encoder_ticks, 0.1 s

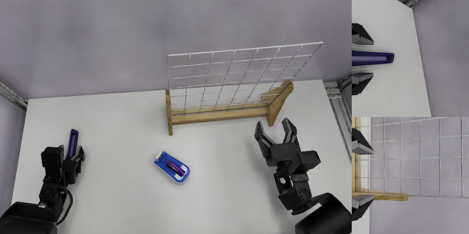R joints 34 -33 10 -117 -22 -14 -23, 380 -273 139, 100 0 -9, 0 -100 0, 70. L joints 27 39 1 -114 28 25 10, 401 353 22, 82 0 -57, -12 -98 -17, 50. Camera 161 35 816, 37 -4 -93, -12 -99 0
2433,1669,2161,719,1795,1886,1786,70,2351,2488,2056,753,2369,2333,2161,50

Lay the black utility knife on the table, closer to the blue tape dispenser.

2433,1669,2161,719,1795,1886,1786,70,2351,2488,2056,751,2370,2333,2162,51
